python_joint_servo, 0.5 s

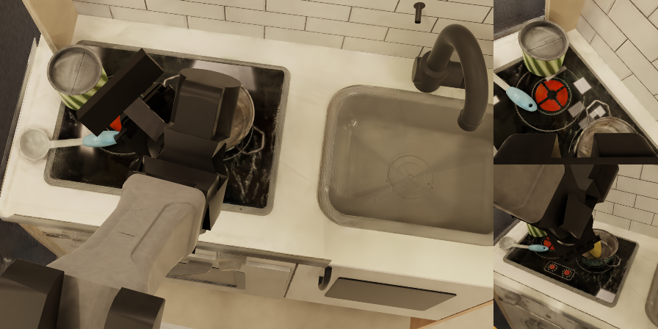R joints -7 98 44 0 -26 -54, 371 -1 44, 57 37 -73, 74 -62 26, 6. Camera 98 -115 876, 29 4 -96, 14 -99 0
arm.servo_j([-0.119, 1.706, 0.762, -0.001, -0.454, -0.936])
arm.gripper.move(0.006)

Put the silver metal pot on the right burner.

arm.servo_j([-0.121, 1.740, 0.711, 0.101, -0.462, -0.947])
arm.gripper.move(0.000)
